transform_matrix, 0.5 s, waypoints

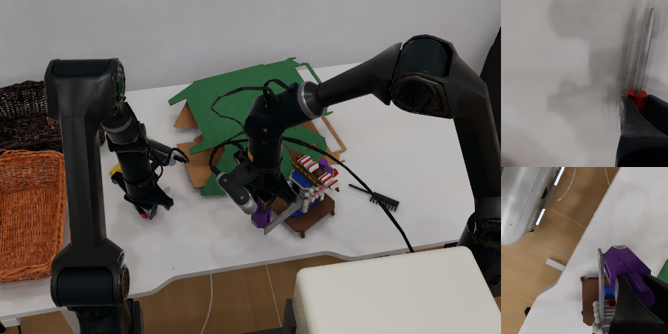R 197 18 151, 0 1 -100, 85 52 0, 17. L 309 246 23, -1 0 -100, -66 -75 1, 16. Camera -399 157 989, 63 -12 -77, -19 -98 0
right matrix: -0.522 0.853 -0.004 0.197 0.853 0.522 0.007 0.018 0.007 0.000 -1.000 0.151; gripper: 0.017
left matrix: 0.750 -0.662 -0.012 0.309 -0.662 -0.750 -0.002 0.246 -0.007 0.009 -1.000 0.023; gripper: 0.016

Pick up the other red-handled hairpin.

right matrix: -0.513 0.858 -0.004 0.197 0.858 0.513 -0.003 0.019 0.000 -0.005 -1.000 0.152; gripper: 0.000
left matrix: 0.755 -0.656 -0.003 0.312 -0.656 -0.755 -0.005 0.246 0.001 0.006 -1.000 0.015; gripper: 0.036
